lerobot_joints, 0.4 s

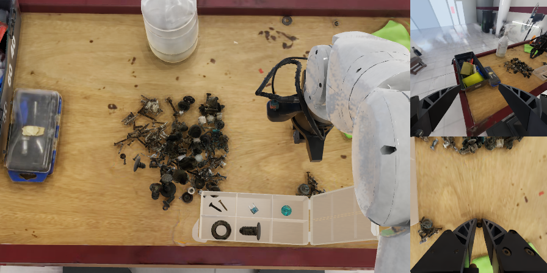R joints 30 -92 -93 -91 92 -9 30, 424 -187 13, -1 10 -99, 100 5 0, 10. L joints 130 -62 -167 -128 -15 49 -82, 259 414 233, 75 -30 -59, -39 -92 -2, 90. Camera 162 -24 918, 26 0 -96, 2 -100 0
{"right_j1.pos": 30.1, "right_j2.pos": -91.5, "right_j3.pos": -93.2, "right_j4.pos": -91.1, "right_j5.pos": 91.8, "right_j6.pos": -9.2, "right_j7.pos": 30.0, "right_grip.pos": 11, "left_j1.pos": 130.0, "left_j2.pos": -62.4, "left_j3.pos": -167.2, "left_j4.pos": -128.5, "left_j5.pos": -15.4, "left_j6.pos": 48.9, "left_j7.pos": -82.5, "left_grip.pos": 100}

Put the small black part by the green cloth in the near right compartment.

{"right_j1.pos": 33.6, "right_j2.pos": -91.3, "right_j3.pos": -93.5, "right_j4.pos": -92.7, "right_j5.pos": 91.6, "right_j6.pos": -9.5, "right_j7.pos": 31.9, "right_grip.pos": 0, "left_j1.pos": 130.0, "left_j2.pos": -62.4, "left_j3.pos": -167.2, "left_j4.pos": -128.5, "left_j5.pos": -15.4, "left_j6.pos": 48.9, "left_j7.pos": -82.5, "left_grip.pos": 100}
